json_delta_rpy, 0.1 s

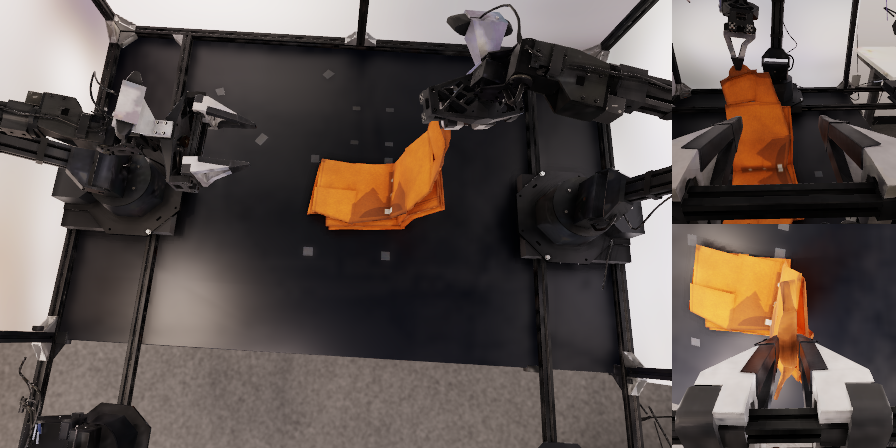R 82 -153 264, 12 20 -97, 18 -97 -18, 12. L -3 173 314, -3 -100 1, -100 3 0, 60. Camera -283 21 928, 26 1 -97, 6 -100 1

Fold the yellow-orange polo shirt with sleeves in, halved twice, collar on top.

{"right": {"position": {"x": 2.1, "y": -12.0, "z": -7.5}, "rotation": {"roll": 0.2, "pitch": -0.1, "yaw": 1.0}, "grip": 0.00}}
